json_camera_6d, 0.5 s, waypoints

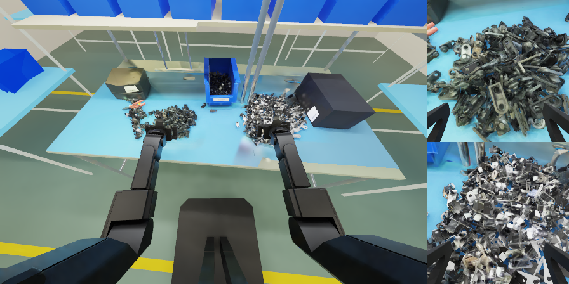R 299 -87 639, 10 -47 88, 99 -8 -15, 100. L -259 -74 641, -11 -43 90, 99 6 15, 99. Base. Camera 619, 0 -50 -87
{"right": {"position": [0.299, -0.087, 0.639], "rotation": [-0.141, -0.881, -0.453, 0.985, -0.079, -0.152], "gripper": 0.100}, "left": {"position": [-0.259, -0.074, 0.641], "rotation": [0.118, -0.900, -0.420, 0.987, 0.062, 0.146], "gripper": 0.099}, "base": [0.000, 0.000, 0.000]}

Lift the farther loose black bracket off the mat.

{"right": {"position": [0.299, -0.087, 0.639], "rotation": [-0.140, -0.881, -0.452, 0.985, -0.079, -0.152], "gripper": 0.099}, "left": {"position": [-0.259, -0.074, 0.641], "rotation": [0.118, -0.900, -0.420, 0.987, 0.061, 0.146], "gripper": 0.099}, "base": [0.025, -0.006, 0.009]}
